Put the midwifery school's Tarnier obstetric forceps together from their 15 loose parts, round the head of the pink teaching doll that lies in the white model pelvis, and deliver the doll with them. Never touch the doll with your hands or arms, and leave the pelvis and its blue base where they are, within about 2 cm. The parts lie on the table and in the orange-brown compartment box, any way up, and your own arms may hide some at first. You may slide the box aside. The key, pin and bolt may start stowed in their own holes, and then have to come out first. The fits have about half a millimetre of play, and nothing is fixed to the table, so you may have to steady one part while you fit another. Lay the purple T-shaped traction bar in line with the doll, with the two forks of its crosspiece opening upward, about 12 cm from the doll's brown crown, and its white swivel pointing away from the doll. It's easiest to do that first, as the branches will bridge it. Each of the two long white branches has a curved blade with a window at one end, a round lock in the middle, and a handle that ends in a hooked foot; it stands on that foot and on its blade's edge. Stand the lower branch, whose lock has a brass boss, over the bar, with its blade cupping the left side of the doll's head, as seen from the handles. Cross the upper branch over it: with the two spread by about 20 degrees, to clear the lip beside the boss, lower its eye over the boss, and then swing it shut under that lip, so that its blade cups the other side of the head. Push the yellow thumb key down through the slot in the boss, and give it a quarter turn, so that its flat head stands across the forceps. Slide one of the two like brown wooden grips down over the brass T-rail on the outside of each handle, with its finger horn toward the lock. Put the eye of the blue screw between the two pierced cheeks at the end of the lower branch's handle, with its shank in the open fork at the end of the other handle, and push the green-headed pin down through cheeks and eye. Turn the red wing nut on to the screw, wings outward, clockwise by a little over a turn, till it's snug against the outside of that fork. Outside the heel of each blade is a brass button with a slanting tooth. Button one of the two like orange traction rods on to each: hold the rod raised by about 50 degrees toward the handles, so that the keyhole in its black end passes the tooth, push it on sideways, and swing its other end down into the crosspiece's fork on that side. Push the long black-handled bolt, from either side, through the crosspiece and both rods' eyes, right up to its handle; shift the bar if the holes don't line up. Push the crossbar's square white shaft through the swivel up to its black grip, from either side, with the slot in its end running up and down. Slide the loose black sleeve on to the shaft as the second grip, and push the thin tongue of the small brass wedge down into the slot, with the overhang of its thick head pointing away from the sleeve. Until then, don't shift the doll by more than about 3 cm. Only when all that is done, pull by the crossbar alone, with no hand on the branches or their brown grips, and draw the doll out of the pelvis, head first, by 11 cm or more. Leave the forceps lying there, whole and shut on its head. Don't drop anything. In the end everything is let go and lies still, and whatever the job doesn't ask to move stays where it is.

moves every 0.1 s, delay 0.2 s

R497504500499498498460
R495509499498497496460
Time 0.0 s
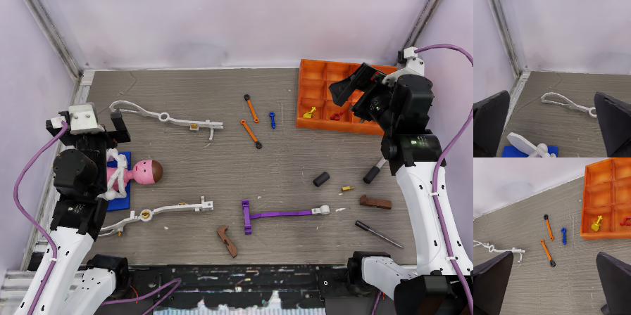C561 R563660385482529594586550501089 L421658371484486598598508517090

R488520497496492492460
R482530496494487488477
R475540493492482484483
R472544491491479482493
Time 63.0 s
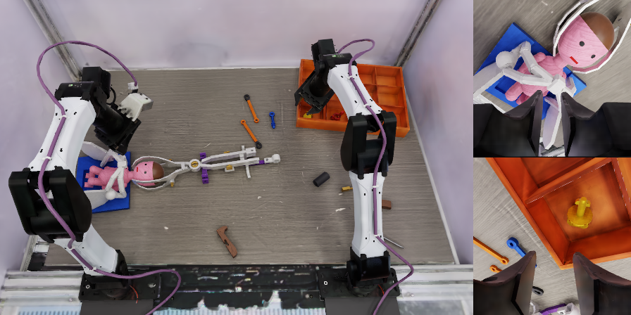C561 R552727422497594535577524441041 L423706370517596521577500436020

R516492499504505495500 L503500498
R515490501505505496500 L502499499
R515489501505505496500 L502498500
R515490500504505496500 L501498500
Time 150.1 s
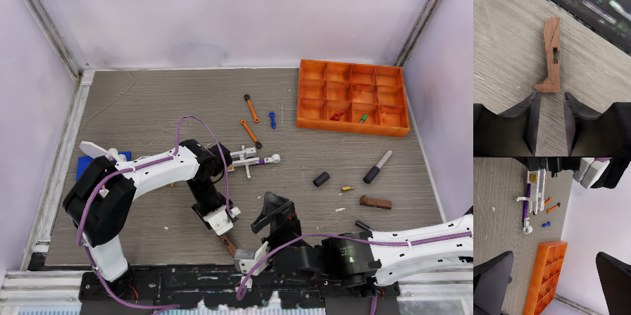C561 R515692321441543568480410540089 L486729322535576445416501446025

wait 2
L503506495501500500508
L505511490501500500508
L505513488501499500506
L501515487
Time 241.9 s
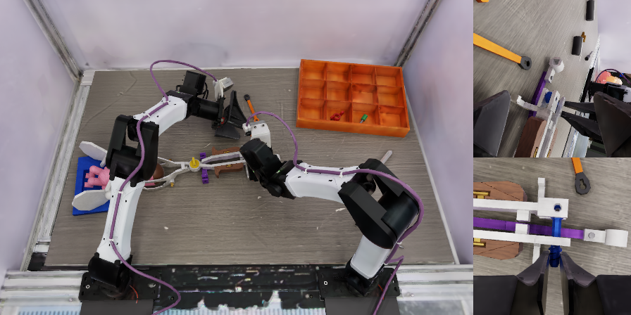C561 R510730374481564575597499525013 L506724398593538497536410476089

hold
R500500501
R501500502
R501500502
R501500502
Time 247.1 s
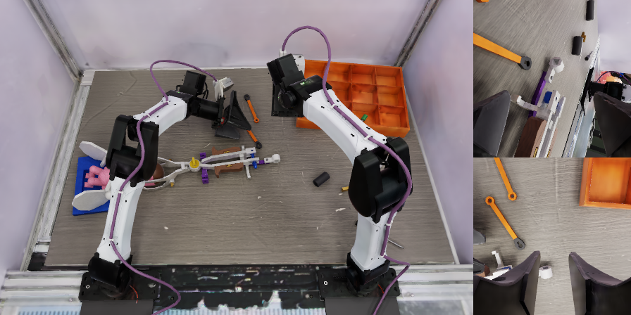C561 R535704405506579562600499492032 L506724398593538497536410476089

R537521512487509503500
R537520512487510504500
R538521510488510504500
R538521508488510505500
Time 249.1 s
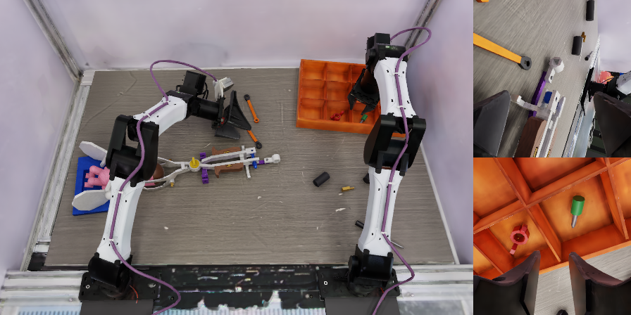C561 R594725418514596524583502445032 L506724398593538497536410476089

R505512491495503505500
R507512491495503505500
R508512492495503505500
R506513492495503504500
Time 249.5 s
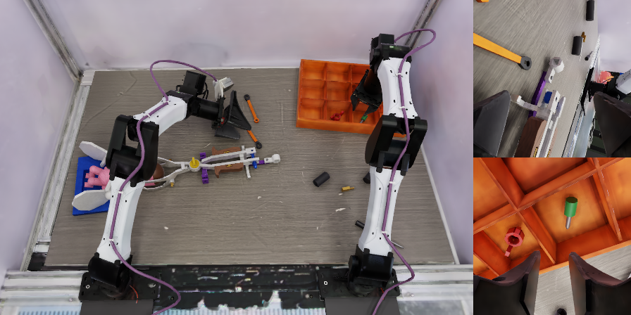C561 R596725418512597523582503443032 L506724398593538497536410476089

R504512492495502504500
R501510492495502504500
R499509493495501504500
R498509494496501504500
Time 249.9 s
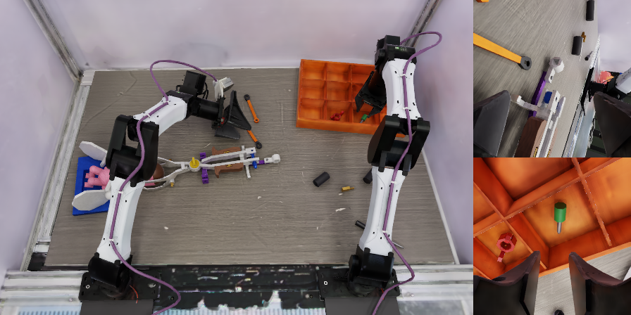C561 R599727417512597521581503441032 L506724398593538497536410476089

R497508493496501503500
R497508493496501503500
R497508493496501503500
R497508493496500503500
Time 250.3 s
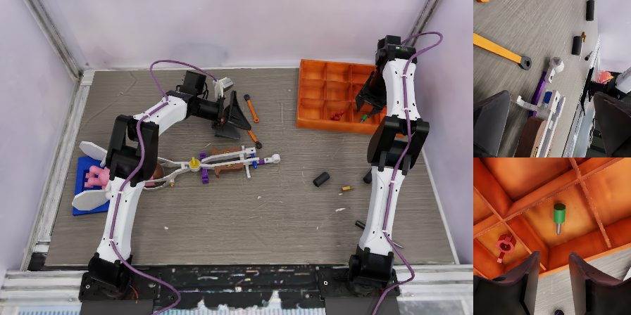C561 R599727418512597521581503441032 L506724398593538497536410476089

R499507495497500502500
R500506496
R500504497
R499503498
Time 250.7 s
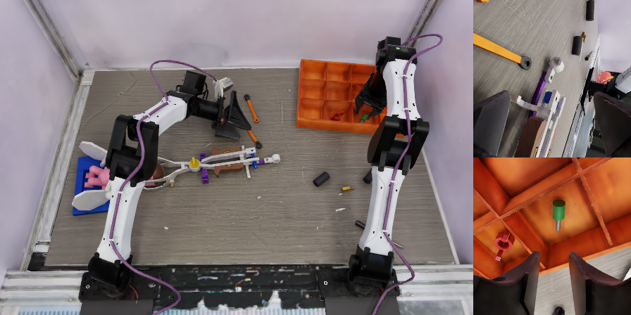C561 R598728416510598519580503440032 L506724398593538497536410476089

hold
R500497503
R500496504
R500496504
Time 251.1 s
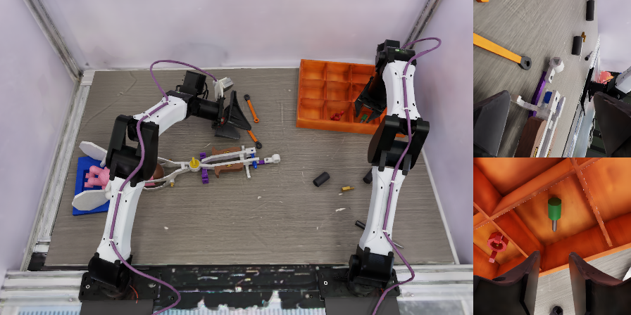C561 R598730415509598516580502440032 L506724398593538497536410476089

R500496504
R500496504
R500496504
R500496503
R500497503
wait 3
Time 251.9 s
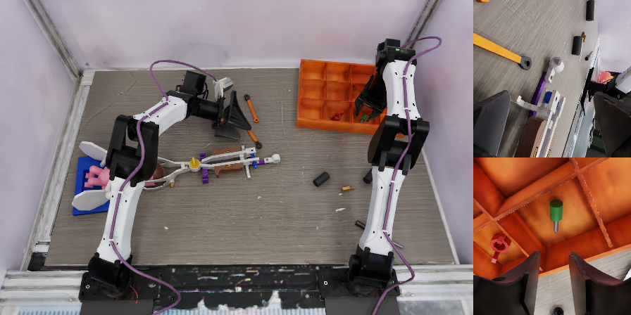C561 R598729416509598517580503440032 L506724398593538497536410476089

R503503505504500497493
R507507509507501493493
R510510512510501490494
R514502517514502487500
R513491519514502489500
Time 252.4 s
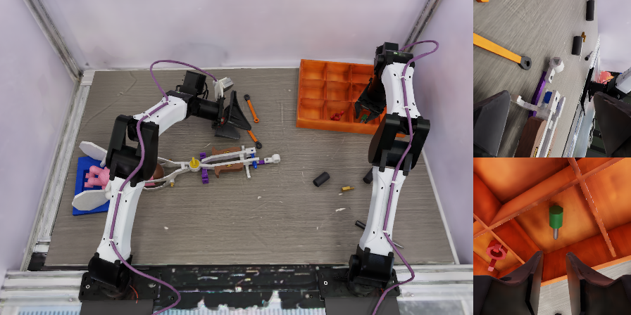C561 R599734415510598517580502440026 L506724398593538497536410476089

R511490519512501491500
R508492516509501493500
R506498509505501495500
R504501505503500496500
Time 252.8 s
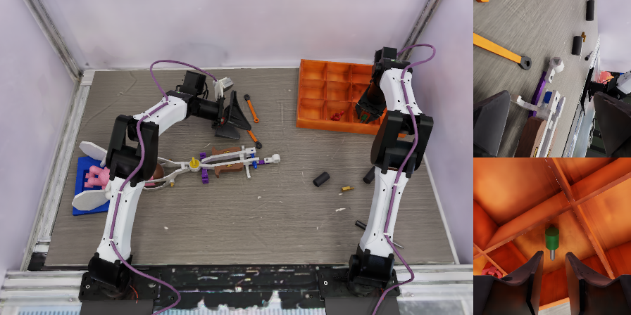C561 R602736419517595526579502439025 L506724398593538497536410476089

R503501503502500497500
R503504501501500497500
R503506500
R504508499
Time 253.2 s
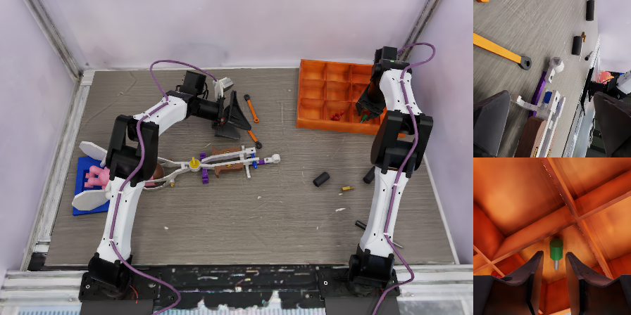C561 R603736422519594530579503439025 L506724398593538497536410476089

R503507499
R503507498498500498500
R503507496498500498500
R503507496498500498500
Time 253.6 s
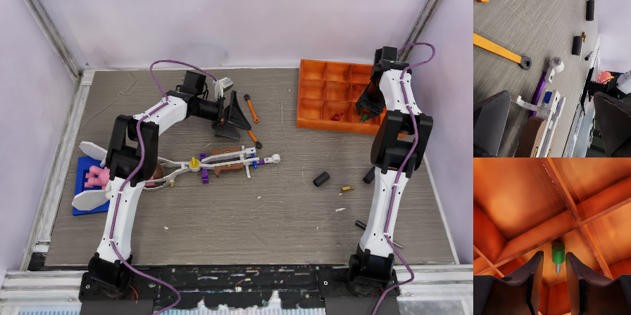C561 R603736423519593531579504439025 L506724398593538497536410476089

R503507496498501498500
R503507496498500498500
R503508496497500498500
R502507496
R501505497
R500505498
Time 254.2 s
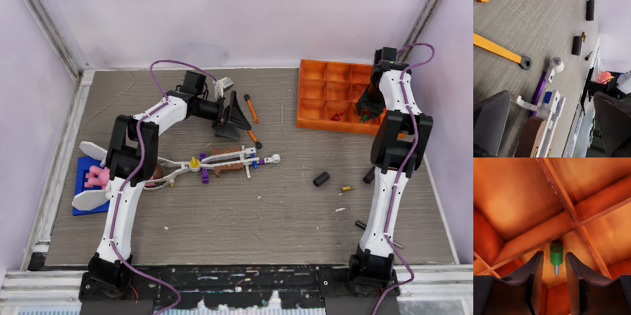C561 R603737422520593530579503439025 L506724398593538497536410476089

R499504498
R499503498
hold
hold
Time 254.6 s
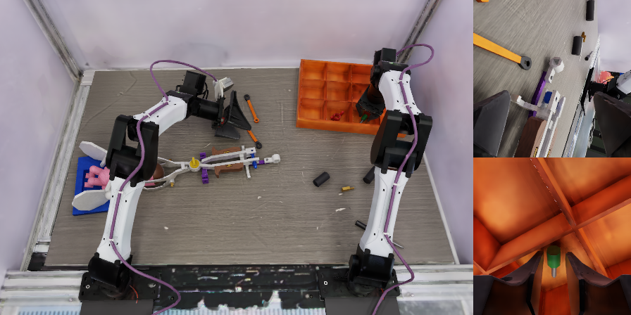C561 R604739422521593529579501439025 L506724398593538497536410476089

hold
hold
hold
hold
R499498501
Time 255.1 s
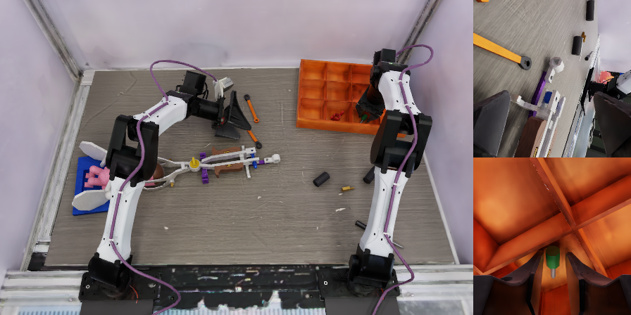C561 R604739422521594529579501439025 L506724398593538497536410476089

R499498501
R499498502
R500498502
R500498502
R500498502
R500498502
R500498502501500500475
R500498502501500500475
R499499501501500500485
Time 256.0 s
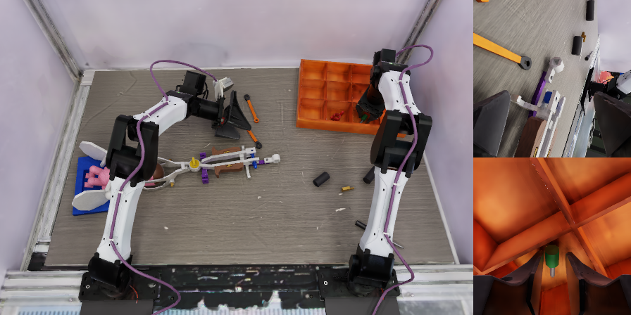C561 R604739421521594528579501439020 L506724398593538497536410476089

R500500501501500500488
R499500501501500500488
R500500501501500500488
hold
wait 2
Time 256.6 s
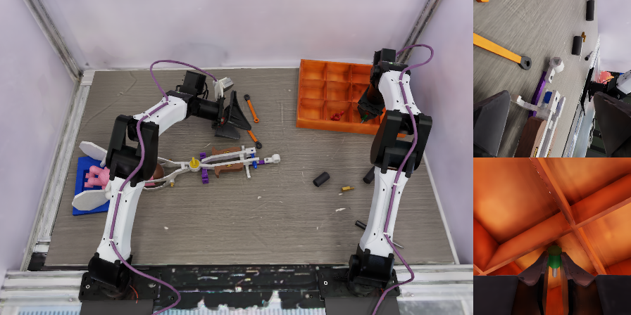C561 R604738422521593529579501439013 L506724398593538497536410476089

hold
hold
R499497499
R499495499
R499487499
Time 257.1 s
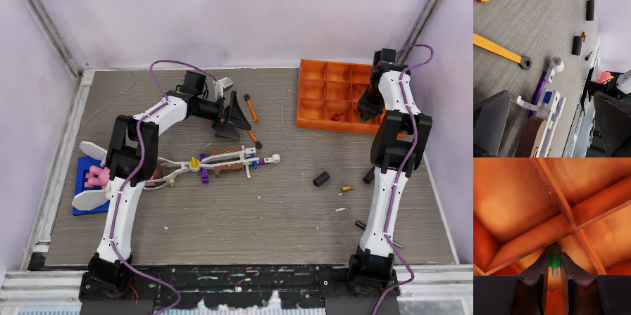C561 R604738422521593529579501439013 L506724398593538497536410476089

R499479498
R497461496499497500490
R495445496499494500490
R489443491498487500490
R483453483495480501490
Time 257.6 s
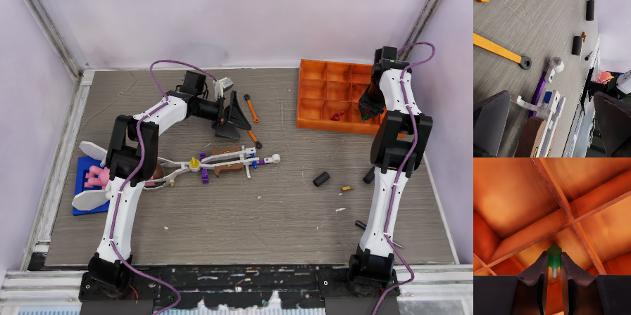C561 R604734422521593529580501440013 L506724398593538497536410476089

R478474473490475501490
R477480472490473501490
R479479476494472501490
R480480477496471501490
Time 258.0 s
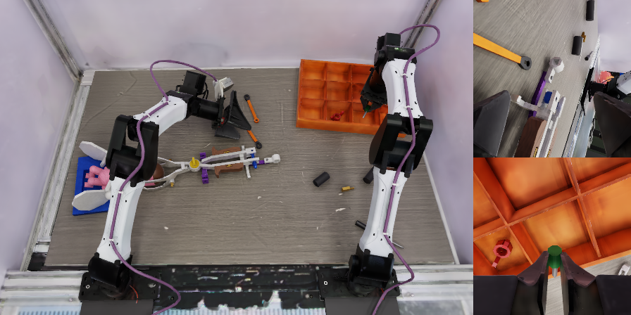C561 R599724419516595528590498456013 L506724398593538497536410476089

R481484478497471501490
R482488482498470502490
R482492485500470502490
R482494486501470502490
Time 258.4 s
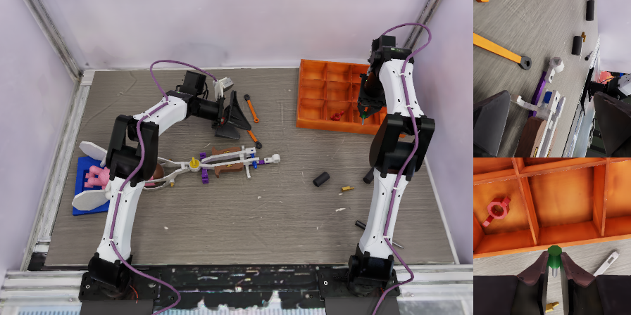C561 R594722411508597524598496481013 L506724398593538497536410476089

R482495485502470502490
R482494487503470502490
R482494488504470503490
R482495487504470503490
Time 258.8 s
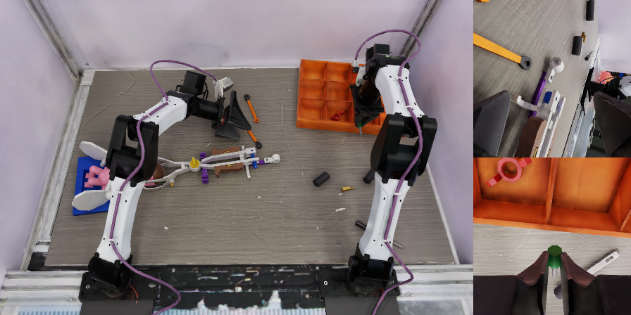C561 R589724405501598522600498505013 L506724398593538497536410476089

R481497486504470503490
R481498485504470503490
R480498484505470504490
R481499484505470504490
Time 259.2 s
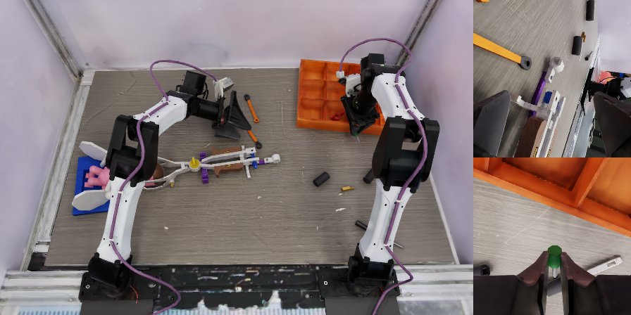C561 R584727397493598520594500535013 L506724398593538497536410476089

R481500483505470505490
R481500483506470505490
R480502482506470505490
R479503481506470505490
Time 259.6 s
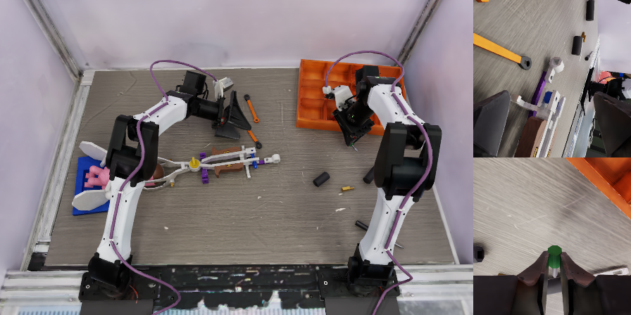C561 R580730389485597518581501559013 L506724398593538497536410476089

R483499490506478505490
R484499492506480505490
R486499493505482505490
R486501489504482505490
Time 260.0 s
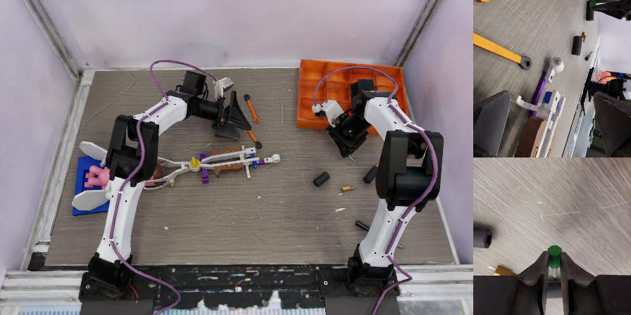C561 R576732383479596517565501576013 L506724398593538497536410476089

R487499491503485505490
R489500495503489505490
R490501499503492505490
R491503499502494505490
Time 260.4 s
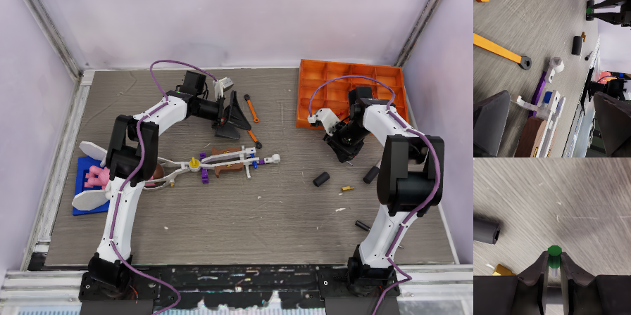C561 R574734379476596515554500584013 L506724398593538497536410476089

R491503499502495504490
R491503499502495504490
R491503498502496504490
R492500499501497504490
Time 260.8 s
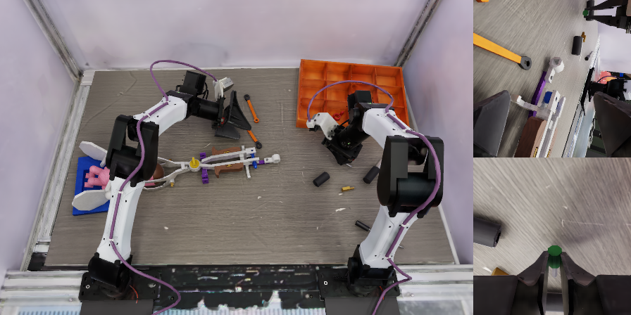C561 R573736378475596515551500586013 L506724398593538497536410476089

R492497501501497504490
R493494502501498504490
R493494502501498504490
R493494501501498504490
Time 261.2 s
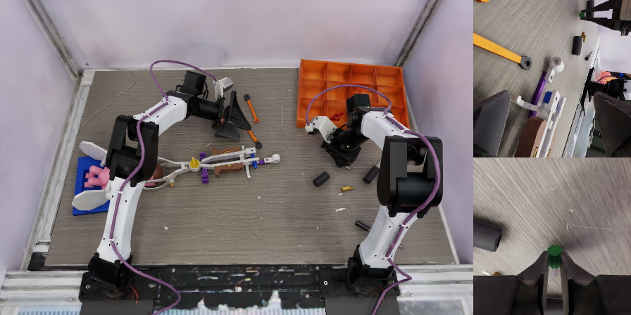C561 R573738377475596515549499587013 L506724398593538497536410476089

R493495501501499504490
R494495501501499504490
R495495501
R497496501
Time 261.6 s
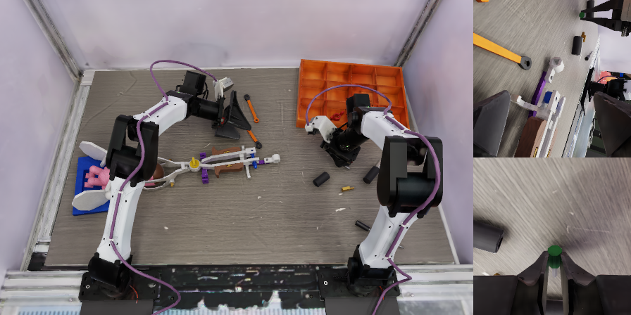C561 R572738377472595516549500587013 L506724398593538497536410476089

R499498500
hold
hold
hold
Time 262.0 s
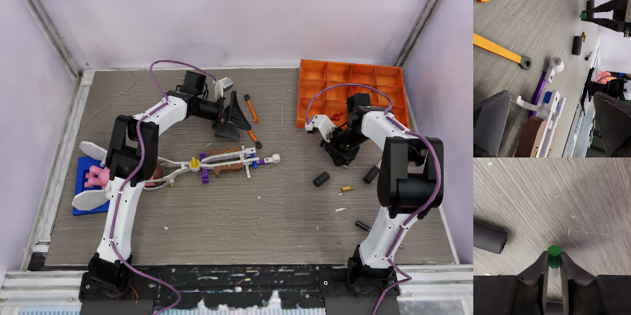C561 R571737378470594516548500588013 L506724398593538497536410476089

hold
R501502501
R501504501500500499490
R501507501
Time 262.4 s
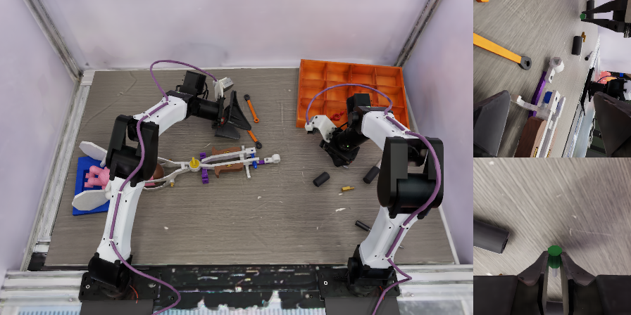C561 R571737377470594516548501588013 L506724398593538497536410476089

R501510500
R501510500
R500510500
R500510498
R501510497
R501510497
R501510497
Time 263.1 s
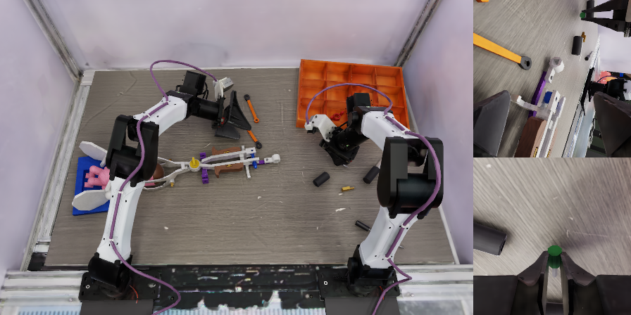C561 R571737378470594517548499588013 L506724398593538497536410476089

R501510496
R501508496
R501506498
R501505499
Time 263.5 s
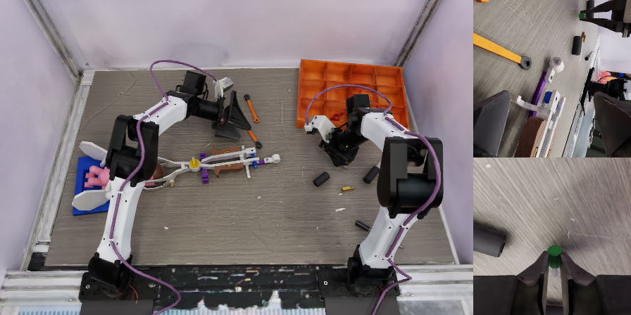C561 R571738377470594517548500588013 L506724398593538497536410476089

R501504499
R502502499
hold
hold
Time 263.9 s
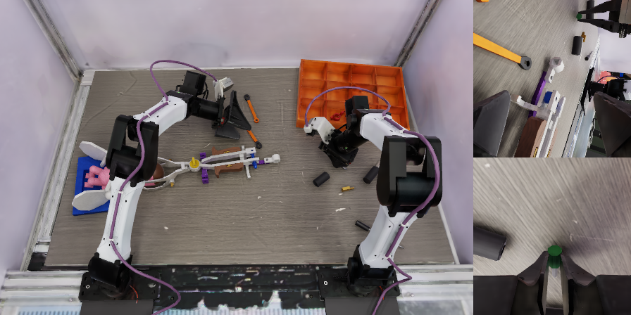C561 R571739377471594516548500588013 L506724398593538497536410476089

R501500499499500499520
R500500499499500499520
R500500499499500499518
hold
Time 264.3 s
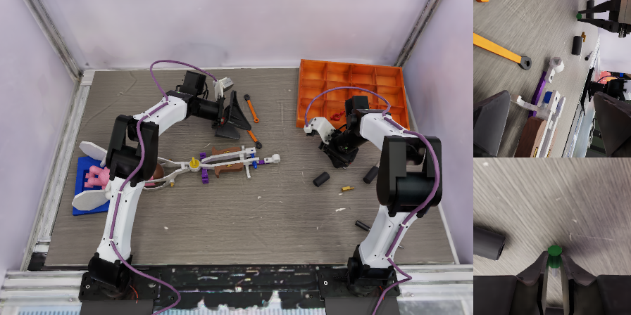C561 R571739377471594516548500588022 L506724398593538497536410476089

hold
hold
hold
hold
hold
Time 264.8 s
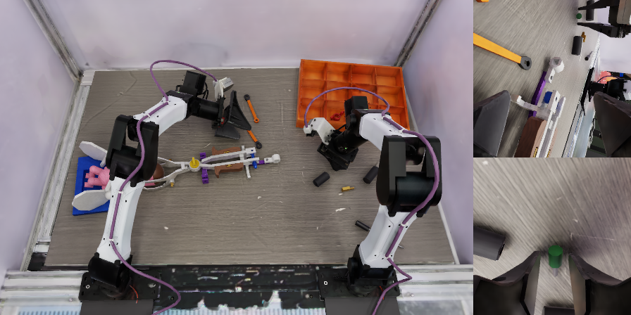C561 R571740377472595515548500588032 L506724398593538497536410476089

R502490500
R505481499
R505482500
R505484502
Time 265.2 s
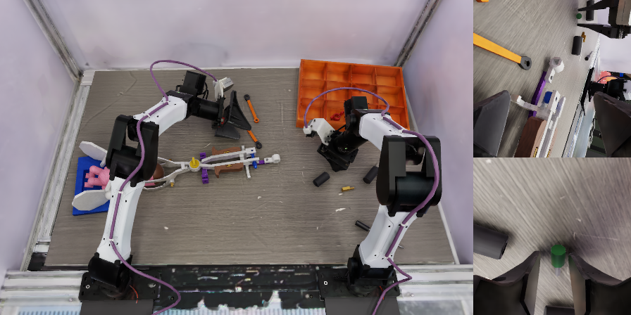C561 R571739376472595513548502588032 L506724398593538497536410476089

R504487502503500500500
R503488503504500500500
R503488505504500500500
R503488505504500500500
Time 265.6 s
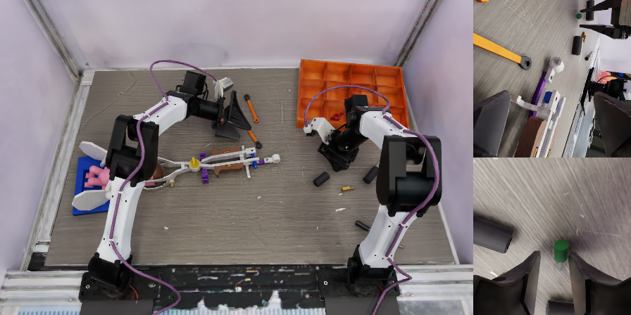C561 R571738375472595512548503588032 L506724398593538497536410476089

R503489505504500500500
R503492504503501500500
R502496503
R502500501
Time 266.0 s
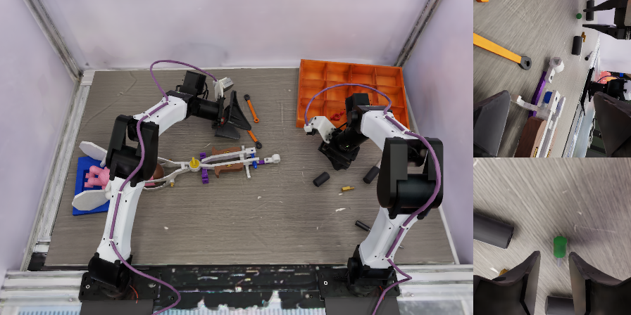C561 R571736376472595514547501588032 L506724398593538497536410476089

hold
hold
hold
hold
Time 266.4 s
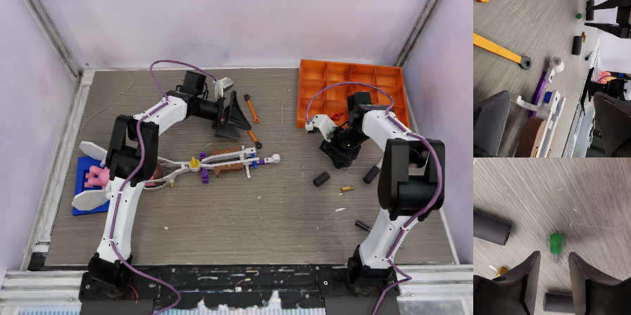C561 R572735377472595515548500588032 L506724398593538497536410476089

hold
R500499500
R500496500
R499494501496500496500
R499491501493501492500
R498493501489502486500
R496501496485502482500
R494506490481502479500
R496506487481502477500
